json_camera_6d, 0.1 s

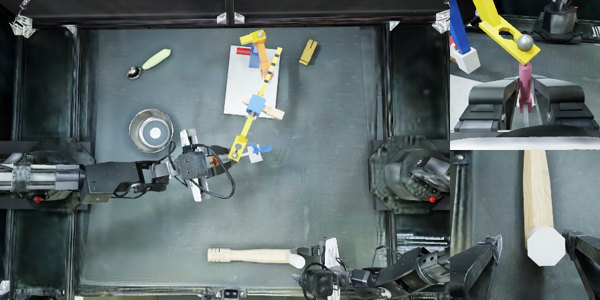R 176 286 777, -70 7 71, -1 -100 9, 54. L 20 14 687, 93 -18 33, 21 98 -6, 9. Camera 855, -2 -8 -100
{"right": {"position": [0.176, 0.286, 0.777], "rotation": [-0.713, -0.055, -0.699, -0.013, -0.996, 0.092], "gripper": 0.054}, "left": {"position": [0.020, 0.014, 0.687], "rotation": [0.315, -0.128, -0.940, 0.212, 0.975, -0.062], "gripper": 0.009}}

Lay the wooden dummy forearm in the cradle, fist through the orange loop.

{"right": {"position": [0.175, 0.279, 0.780], "rotation": [-0.715, -0.072, -0.695, 0.014, -0.996, 0.089], "gripper": 0.055}, "left": {"position": [0.020, 0.014, 0.687], "rotation": [0.315, -0.128, -0.940, 0.212, 0.975, -0.062], "gripper": 0.000}}
